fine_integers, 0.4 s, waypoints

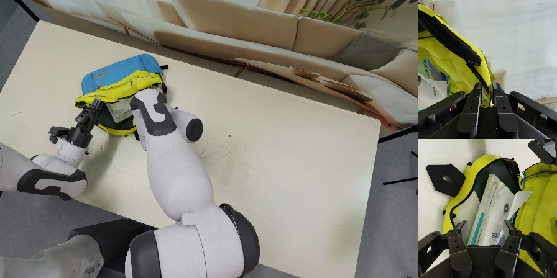R 572 145 96, 22 70 -68, 21 64 74, 58. L 527 289 185, 96 -19 19, -21 -7 97, 13. Camera 324 -178 1003, 23 7 -97, 28 -96 0
57159,14528,9596,4346,27394,12079,5796,52669,28913,18513,12060,8772,12277,1335

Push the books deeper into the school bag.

57740,15985,8409,4577,27976,10847,1377,52664,28912,18480,12125,8788,12286,3
